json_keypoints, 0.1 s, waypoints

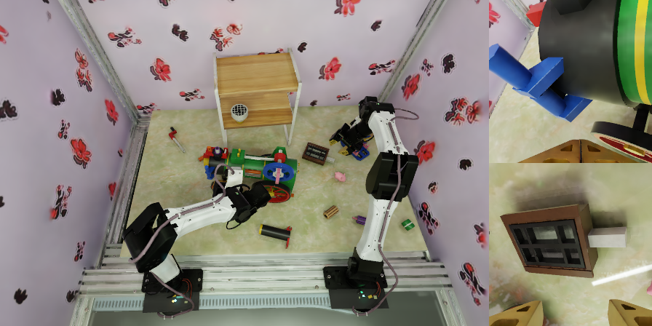R 461 -310 108, 12 38 -92, -58 -72 -37, 37. L 290 146 152, 78 46 -42, 23 -84 -49, 0. Camera -129 44 961, 53 1 -85, -1 -100 -2
{"right": {"points": [447.0, -356.0, 218.3, 477.9, -289.7, 118.9, 444.5, -331.1, 97.5]}, "left": {"points": [196.2, 90.9, 202.7, 292.5, 137.2, 147.1, 288.0, 154.1, 156.9]}}

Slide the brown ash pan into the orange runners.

{"right": {"points": [439.1, -370.9, 226.9, 483.9, -309.3, 129.7, 437.0, -336.5, 108.4]}, "left": {"points": [197.3, 90.5, 203.1, 293.2, 137.3, 147.2, 288.6, 154.1, 157.0]}}
